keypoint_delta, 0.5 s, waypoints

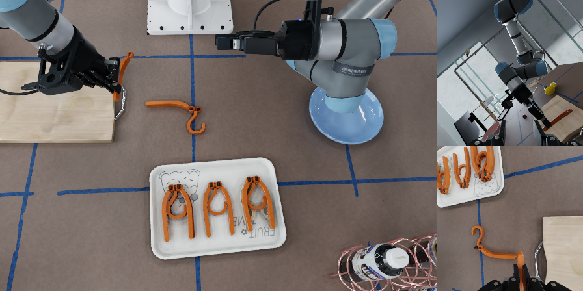R -202 682 453, 38 92 3, -92 38 3, 10. L 36 511 451, -100 0 -6, -4 65 76, 44. Camera 814, 5 91 42, 100 -6 0

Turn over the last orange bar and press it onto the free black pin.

R570422476610366502649379514 L500499500501499497500504504
